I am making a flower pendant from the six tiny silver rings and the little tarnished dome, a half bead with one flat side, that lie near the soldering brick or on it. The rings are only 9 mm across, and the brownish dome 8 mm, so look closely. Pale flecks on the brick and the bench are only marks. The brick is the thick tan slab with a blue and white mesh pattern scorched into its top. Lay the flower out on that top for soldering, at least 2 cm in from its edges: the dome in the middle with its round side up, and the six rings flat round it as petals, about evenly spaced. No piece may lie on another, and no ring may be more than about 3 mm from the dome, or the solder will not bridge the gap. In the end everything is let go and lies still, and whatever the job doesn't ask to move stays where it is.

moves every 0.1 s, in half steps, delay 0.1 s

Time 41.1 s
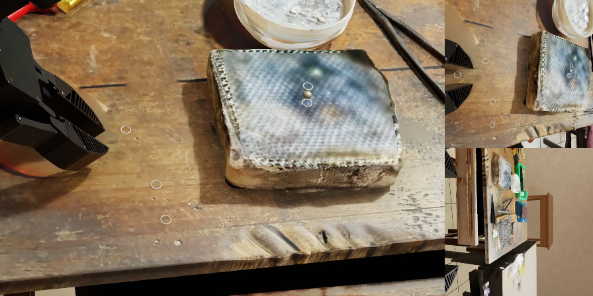C549 R623621290485525595599501516095e595663198 L499676396563576516525499403019e405609327

L496508501
L498506501
L498504501
L496504501
L496504501
L498504501
L498504501
L498504501
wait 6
L498502501501500502489
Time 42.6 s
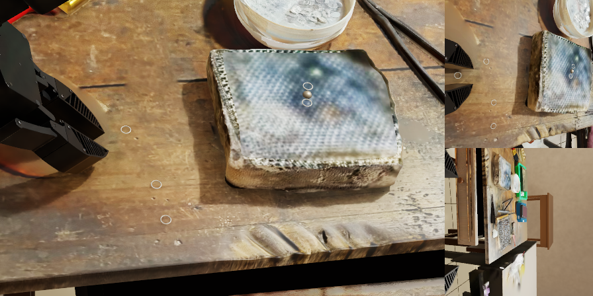C549 R623621290485525595599501516095e595663198 L499676396563576516525500403019e405610327

L498502501501500502489
L498504501500500500492
L497504499
L497504499
L497504499
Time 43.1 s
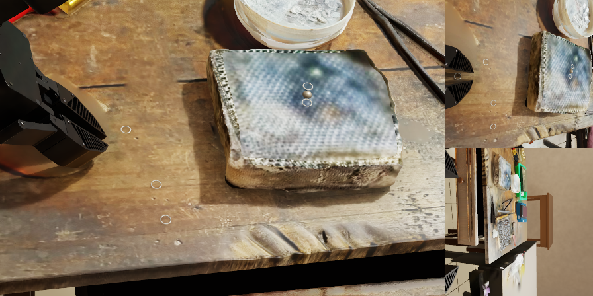C549 R623621290485525595599501516095e595663198 L499676396563576516525500403008e405609327

L497504499
L497500499
L497494499
L497484499
L500472500
L506460500
L509454501
L510452503
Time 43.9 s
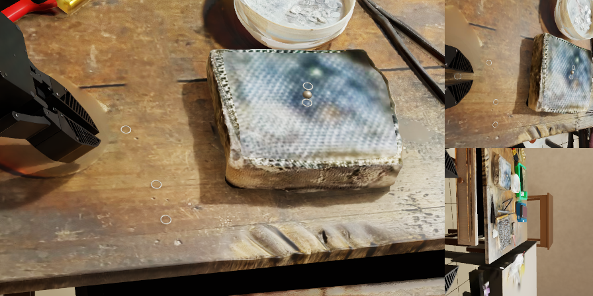C549 R623621290485525595599501516095e595663198 L498674396561578516526499403008e405608326

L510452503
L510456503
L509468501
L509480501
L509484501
